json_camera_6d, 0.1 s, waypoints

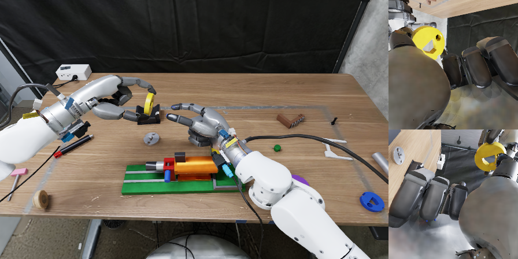R -54 -34 566, -100 -8 -1, -2 34 -94, 71, tips -66 -126 229, -64 -210 228, -27 -140 130, -8 -146 122, 9 -152 116. L -120 -59 559, 77 36 53, 15 -91 39, 55, tips -65 140 220, -68 209 219, -28 152 127, -9 158 118, 9 162 111. Camera 642, -2 -67 -74
{"right": {"position": [-0.054, -0.034, 0.566], "rotation": [-0.075, 0.938, 0.340, -0.020, 0.339, -0.941], "gripper": 0.071, "thumb": [-0.066, -0.126, 0.229], "index": [-0.064, -0.210, 0.228], "middle": [-0.027, -0.140, 0.130], "ring": [-0.008, -0.146, 0.122], "little": [0.009, -0.152, 0.116]}, "left": {"position": [-0.120, -0.059, 0.559], "rotation": [-0.616, 0.222, 0.756, 0.153, -0.908, 0.391], "gripper": 0.055, "thumb": [-0.065, 0.140, 0.220], "index": [-0.068, 0.209, 0.219], "middle": [-0.028, 0.152, 0.127], "ring": [-0.009, 0.158, 0.118], "little": [0.009, 0.162, 0.111]}}

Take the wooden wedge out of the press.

{"right": {"position": [0.007, -0.017, 0.600], "rotation": [0.372, 0.819, 0.437, -0.073, 0.495, -0.866], "gripper": 0.059, "thumb": [-0.064, -0.132, 0.230], "index": [-0.062, -0.205, 0.229], "middle": [-0.027, -0.140, 0.130], "ring": [-0.008, -0.146, 0.122], "little": [0.009, -0.152, 0.116]}, "left": {"position": [-0.106, -0.029, 0.638], "rotation": [-0.876, 0.026, 0.482, 0.228, -0.857, 0.461], "gripper": 0.047, "thumb": [-0.066, 0.139, 0.220], "index": [-0.068, 0.209, 0.219], "middle": [-0.028, 0.152, 0.127], "ring": [-0.009, 0.158, 0.118], "little": [0.009, 0.162, 0.111]}}
